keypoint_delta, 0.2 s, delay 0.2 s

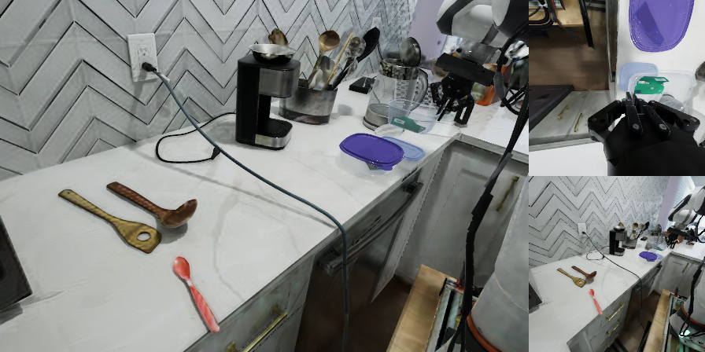R 546 331 933, -11 99 10, -73 -15 67, 7. Camera 471, 4 53 85, 100 -7 0

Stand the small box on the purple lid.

R497499497492499507502500498
